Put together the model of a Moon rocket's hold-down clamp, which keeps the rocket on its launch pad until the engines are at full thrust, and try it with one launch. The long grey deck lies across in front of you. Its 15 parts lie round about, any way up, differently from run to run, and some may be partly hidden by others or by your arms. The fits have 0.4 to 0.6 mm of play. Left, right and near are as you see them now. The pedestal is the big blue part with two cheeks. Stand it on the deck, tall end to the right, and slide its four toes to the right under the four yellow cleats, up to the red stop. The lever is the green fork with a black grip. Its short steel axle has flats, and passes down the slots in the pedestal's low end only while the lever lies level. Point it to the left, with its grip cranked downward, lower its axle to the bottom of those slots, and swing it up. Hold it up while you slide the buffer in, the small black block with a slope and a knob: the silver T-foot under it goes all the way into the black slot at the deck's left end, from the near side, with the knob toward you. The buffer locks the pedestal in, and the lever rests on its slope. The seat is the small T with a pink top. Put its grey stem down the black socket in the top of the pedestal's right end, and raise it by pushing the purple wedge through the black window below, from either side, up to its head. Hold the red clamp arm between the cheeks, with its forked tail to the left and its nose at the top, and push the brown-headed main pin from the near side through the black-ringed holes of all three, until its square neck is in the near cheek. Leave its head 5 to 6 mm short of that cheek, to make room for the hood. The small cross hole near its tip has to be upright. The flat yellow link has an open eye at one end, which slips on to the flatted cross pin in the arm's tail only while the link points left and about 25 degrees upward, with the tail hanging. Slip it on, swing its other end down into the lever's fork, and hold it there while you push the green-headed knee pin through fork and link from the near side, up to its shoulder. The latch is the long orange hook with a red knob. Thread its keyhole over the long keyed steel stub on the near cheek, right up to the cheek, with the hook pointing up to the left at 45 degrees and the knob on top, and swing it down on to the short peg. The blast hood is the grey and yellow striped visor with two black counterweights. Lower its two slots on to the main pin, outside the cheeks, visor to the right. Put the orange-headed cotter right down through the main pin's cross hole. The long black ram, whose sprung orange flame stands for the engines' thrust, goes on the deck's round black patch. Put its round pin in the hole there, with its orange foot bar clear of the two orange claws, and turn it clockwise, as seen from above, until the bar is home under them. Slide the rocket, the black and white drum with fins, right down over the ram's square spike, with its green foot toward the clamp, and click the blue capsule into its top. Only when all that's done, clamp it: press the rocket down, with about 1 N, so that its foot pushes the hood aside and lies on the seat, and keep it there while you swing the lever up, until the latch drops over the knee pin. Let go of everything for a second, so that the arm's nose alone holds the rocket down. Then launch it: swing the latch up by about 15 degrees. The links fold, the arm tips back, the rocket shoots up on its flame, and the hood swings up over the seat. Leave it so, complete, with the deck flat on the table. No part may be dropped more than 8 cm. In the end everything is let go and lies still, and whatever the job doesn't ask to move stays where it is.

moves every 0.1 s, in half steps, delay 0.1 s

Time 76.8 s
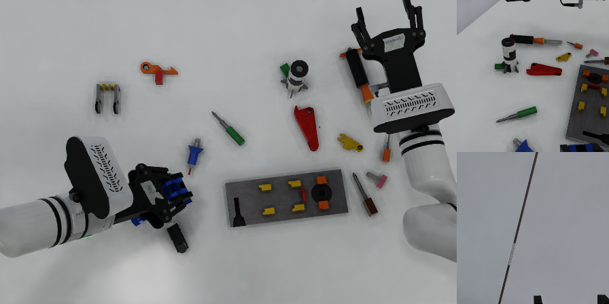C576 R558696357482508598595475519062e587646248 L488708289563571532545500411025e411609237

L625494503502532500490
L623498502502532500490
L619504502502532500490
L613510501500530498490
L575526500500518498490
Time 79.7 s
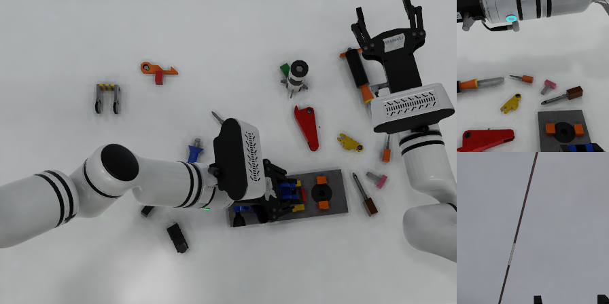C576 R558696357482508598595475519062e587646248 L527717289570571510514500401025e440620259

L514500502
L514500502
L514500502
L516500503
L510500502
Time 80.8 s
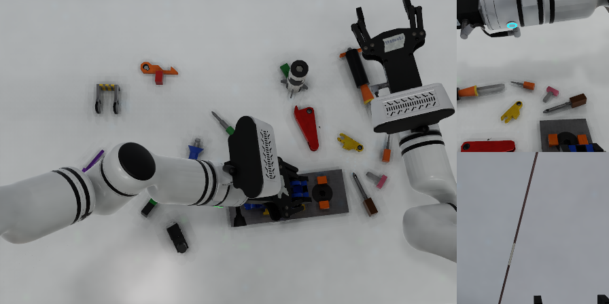C576 R558696357482508598595475519062e587646248 L531717290570571510514500401029e443620260

hold
hold
hold
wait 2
L482482497
L464464494
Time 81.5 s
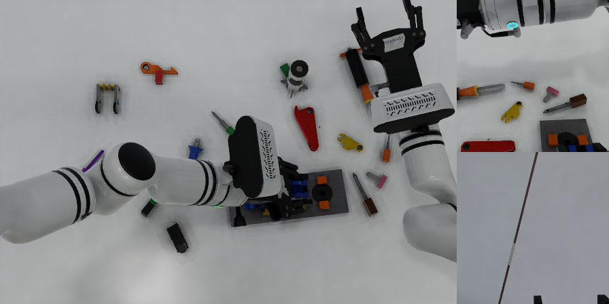C576 R558696357482508598595475519062e587646248 L531717289570571510514500401032e442619260

L442452494498492502500
L431446490493484503500
L427472474480452511500
L429500462466420519500
L437510443460412522500
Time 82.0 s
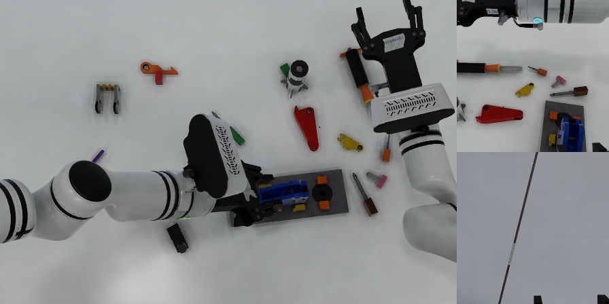C576 R558696357482508598595475519062e587646248 L516709286562576519540491409032e431606259

L440506445462414522500
L440508458462414522500
L441510466462412522500
L444506470464414522500
L447506467462414520500
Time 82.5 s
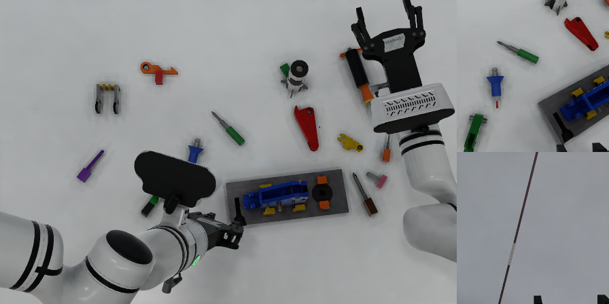C576 R558696357482508598595475519062e587646248 L498712275524594524595482476032e437600264

L453506456466422519500
L458506446471430517500
L471506453478448512500
L481504470485464508500
L492502488493482503500
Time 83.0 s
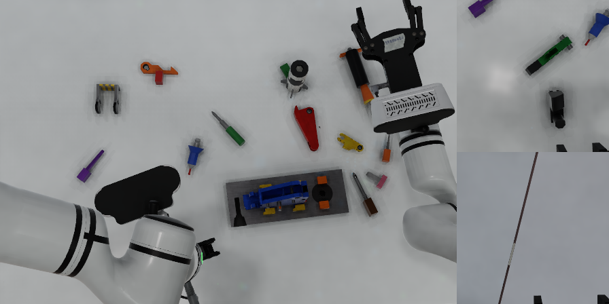C576 R558696357482508598595475519062e587646248 L487714263500600505592498539032e444600266

L496502497498494502500
hold
hold
hold
hold
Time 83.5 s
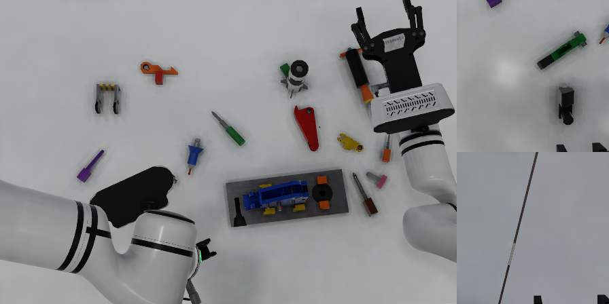C576 R558696357482508598595475519062e587646248 L486714262499600503590500544032e444601266

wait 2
L496522513502500500492
L490544525502500500492
L486562526500500500494
L486570524
L492560513
L495546503
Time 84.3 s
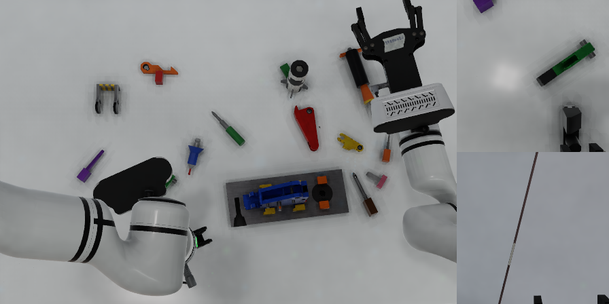C576 R558696357482508598595475519062e587646248 L484726268499600503590500543024e444608265

L500526498
L498512498
L500502500502500498476
L500500500502500500476
L498500498500500500487
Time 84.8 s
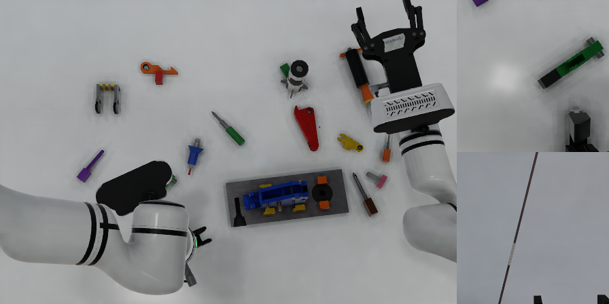C576 R558696357482508598595475519062e588646248 L484731268499600504590499543014e444612264

L498500498500500500487
L500500500500500500487
hold
R495504491489506516500 L500480500
R489506482478512535500 L500460500
R478506472466518559500 L532456503490512496490
R471506465458524572500 L560462504481524495490
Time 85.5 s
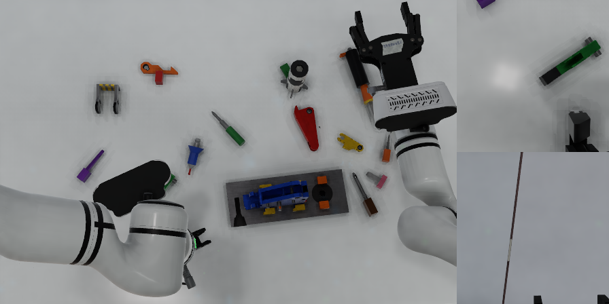C576 R558698355487517598599492514062e592646246 L485726266499600501591500542014e445610264

R466504462456530580500 L591472515475528490490
R464500462460534583500 L601482513471532491490
R466502462460538583500 L589498513475526492490
R468500462460538579500e503498505 L572508506479518494490
R469500464461542577500e500494510 L535522500488508500490
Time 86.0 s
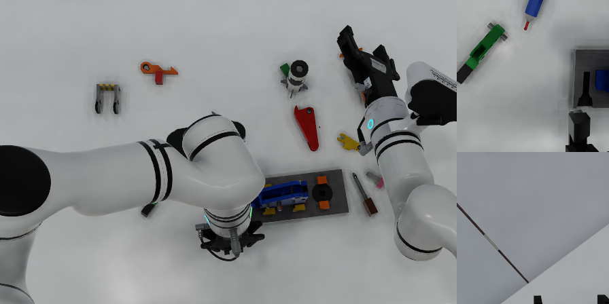C576 R551703344492549587579557475062e597648239 L505722268504598478599500516014e459611267

R473500467463542573500 L516528499
R473502467463544573500 L501518496
R475506465460548572500 L498508498
R477506466458550570500e496498510
R475504467460550568500e503496509
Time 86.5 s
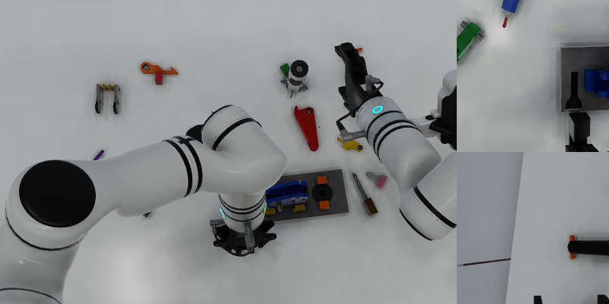C576 R544706334484571569511570430062e595649239 L508725268503597475599500514014e466616266

R479504470461548564500
R479508468457550566500
R479510466452552567500
R480512464453552565500e509500493
R482512464449550562500e513498494
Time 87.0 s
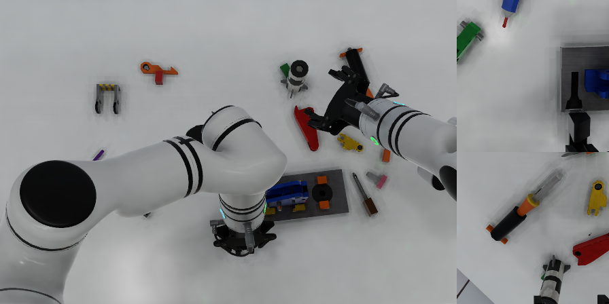C576 R536707324463579549444523421062e594649239 L508725268503597475599500514014e466616266

R486512465447548560500
R486514465445550560500 L500500502
R478516460441548561500
R478516460437546560500e507500495
R480516462435544560500e509498497
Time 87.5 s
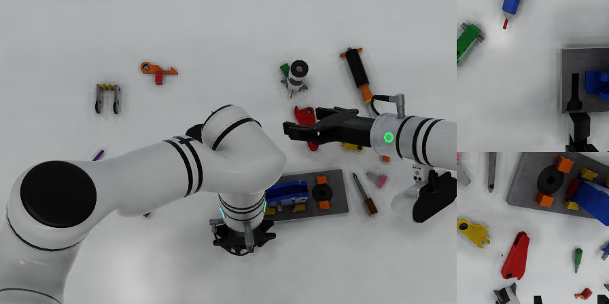C576 R528709314436570532424450458062e594650236 L508725268503597475599500514014e466616265

R489520466441536551500
R487518467443532549500
R484512475457522537500
R489510480469514525500
R493504491486506514500
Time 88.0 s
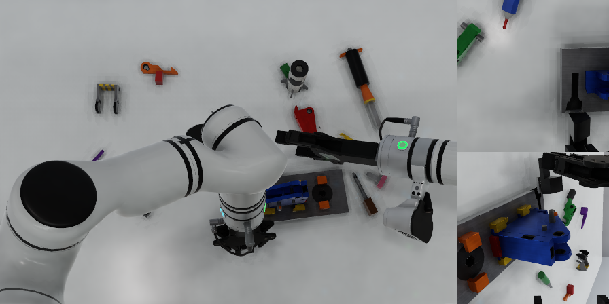C576 R524712307418552523448415509062e593650238 L508725268503597475599500514014e466616265

R499502496495502503500
hold
hold
hold
hold
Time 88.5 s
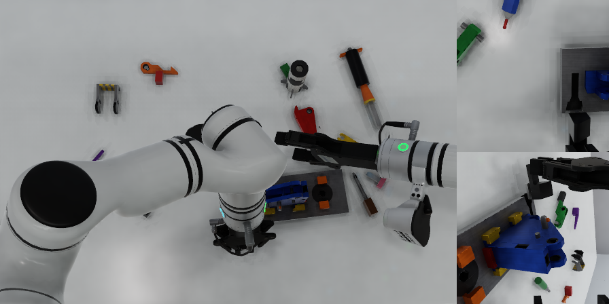C576 R524712306416550523452413513062e592650238 L508725268503597475599500514014e466616265

L500506502
L499512504504500501490
L500508502
L500508500
L498512500
L497510506
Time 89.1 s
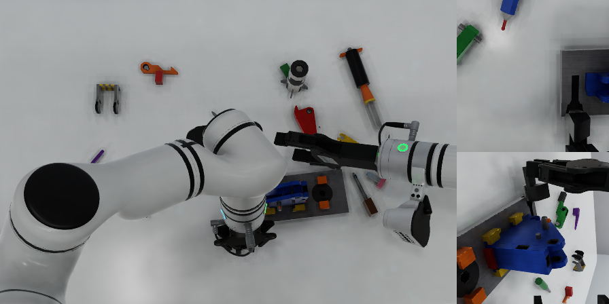C576 R524712306416550523452413513062e592650238 L508727268503597476599500514014e466617265

L496504513
L498500512
L500500510
L500500512
L500500512
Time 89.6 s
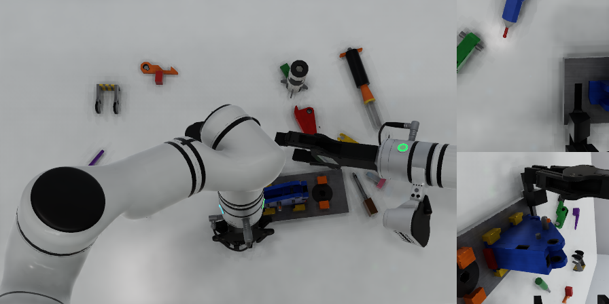C576 R524712306416550523452413513062e592650238 L507728270503597476599500514014e467618265

L498500514
L497500516
L497500516
L499500508
hold
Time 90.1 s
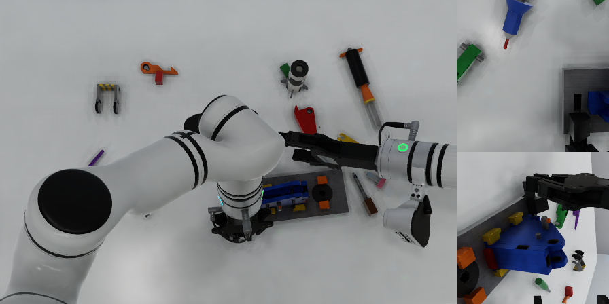C576 R524712306416550523452413513062e592650238 L507728273503597476599500514014e469619264

hold
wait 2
L500500502500502500514
L500500502500502500508
L502500500500500500506
hold
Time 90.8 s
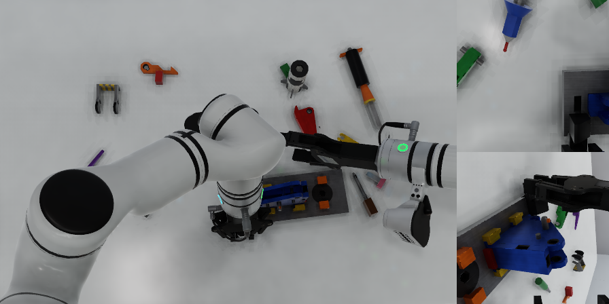C576 R524712306416550523452413513062e592650238 L507728273503597476599500514022e468618264

L501478504
L500456510
L477448516511508498508
L457450513521518495508
L423472501534532493505
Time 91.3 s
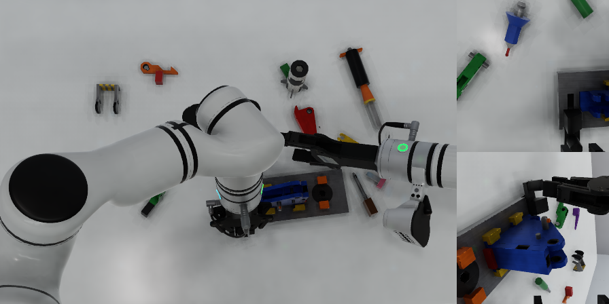C576 R524712306416550523452413513062e592650238 L505721275503598481599499510026e462613266

L404492494542540491500
L394500478542544489500
L398500477543542487500
L399502473540540489500
L398504469540538490500
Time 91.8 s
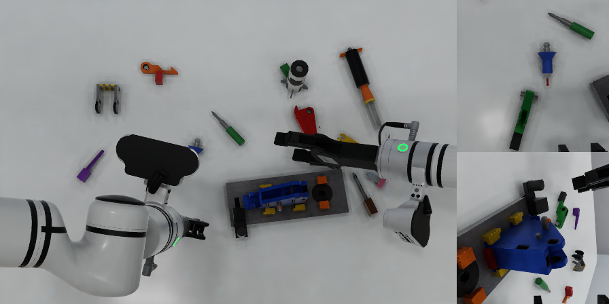C576 R524712306416550523452413513062e592650238 L483718277512597520596494472028e432604259

L406506470534530491500
L412510469527524494500
L432508481519516497500
L446510485512508498500
L471504493506504499500
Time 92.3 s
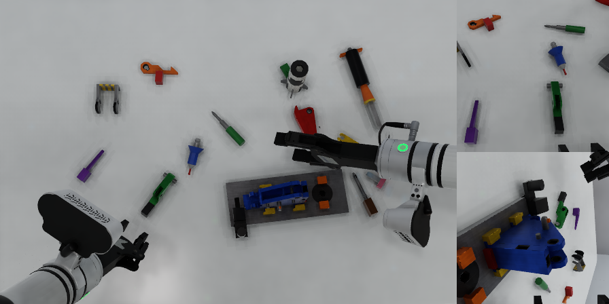C576 R524712306416550523452413513062e592650238 L465718273526587541585499447028e407607231

L481506491
L494502499
hold
L496502499
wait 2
L509514518500500500493
L522528536500500500493
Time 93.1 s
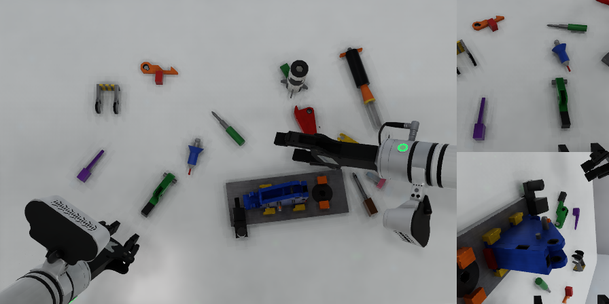C576 R524712306416550523452413513062e592650238 L463720273526587542585500447028e406608227

L534540548502502500495
L536546549
L529542535
L521534522
L511522510
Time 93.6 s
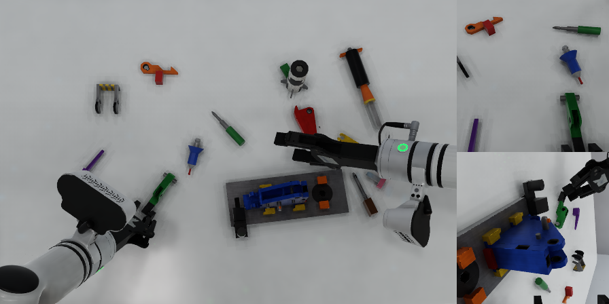C576 R524712306416550523452413513062e592650238 L468729283526587542584501446022e412616235

L508510503
L504502501500500500478
L502500500500500500478
L502498500500500500489
L502498500500500500489
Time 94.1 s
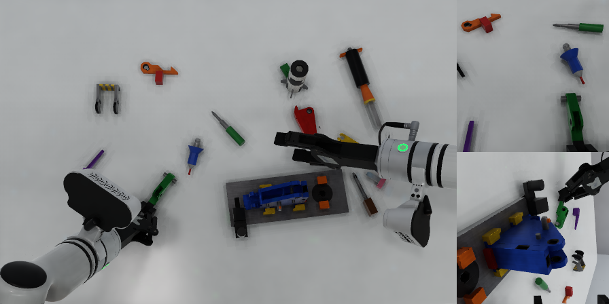C576 R524712306416550523452413513062e592650238 L469731283526587542584501446012e414619236

L502500500500502500489
hold
hold
hold
hold
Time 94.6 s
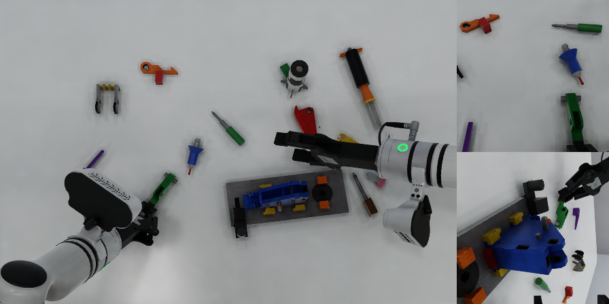C576 R524712306416550523452413513062e593650238 L469731283526587542584501446012e413618236

R495480493498498498460 L502478500
R492458485499496496460 L502456500
R485428471503490494460 L526458504505524493490
R484414461504486490469 L546472504508546487490
R472420437505478485481e538490490 L556488505511560484490
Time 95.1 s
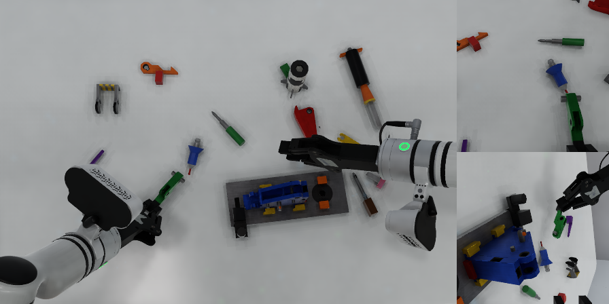C576 R522703301418554519448416514013e595651234 L474725283534585540577499437012e413614238

R463436417504472478495e536486504 L559498510513564482490
R458486400502466474500 L563504509511564482490
R456524399504466476500 L566504505509564481490
R460562410499472480500 L562504506509556485490
R463580421499476484500 L556506507508546487490
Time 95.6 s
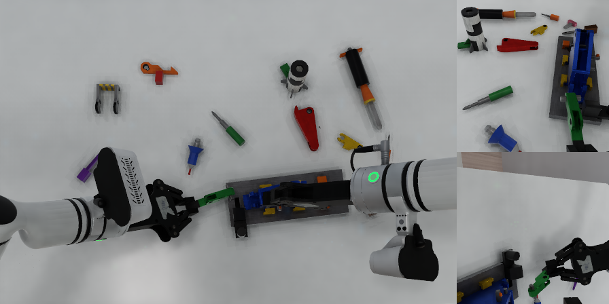C576 R513699281427568501432427499000e598650234 L489724284564574519530499405012e418620241

R474598439498482486500e486504500 L546514506505528493490
R476604449498486489500e487502504 L536522506501510496490
R488602463498490489500 L520516499
R490590472497494491500 L508506499
R493564491
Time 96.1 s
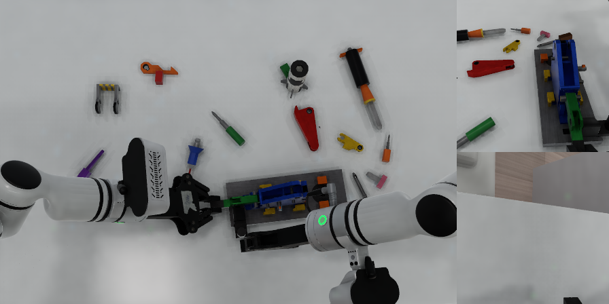C576 R507722268435576492425435490000e593651234 L497727285570570510513500401012e428627246

R495546503e496492526
R497522506e504490523
R508512503
R504502501
hold
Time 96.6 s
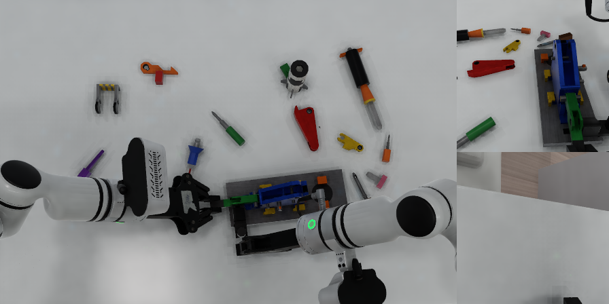C576 R506730268436576491424435490000e592651236 L497727285570570510513500401012e428628246

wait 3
L504500501
L506502499
L506506499
L504510499
L500512500
L500512500
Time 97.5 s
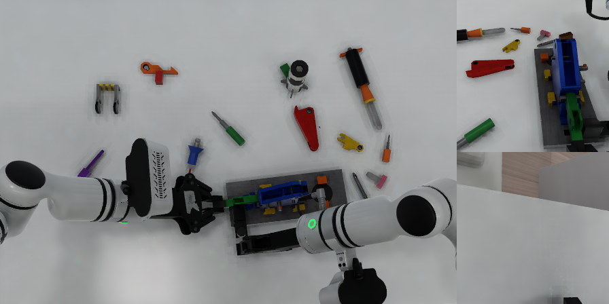C576 R506730268436577491424436490000e592651236 L498728285570570510513501401012e429629246

L502512498
L502510498
L502506498
hold
hold
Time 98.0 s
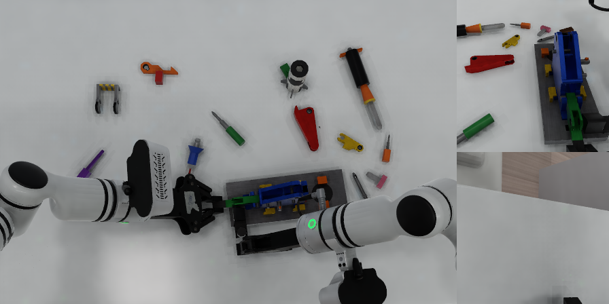C576 R506730268436577491424436490000e592651236 L498731285570571510513501401012e431630246

hold
L500500498500498502490
L500498498499498506490
L498494498498500510490
Re513490516 L496494499498502514490
Re515488519 L496492499497502516490
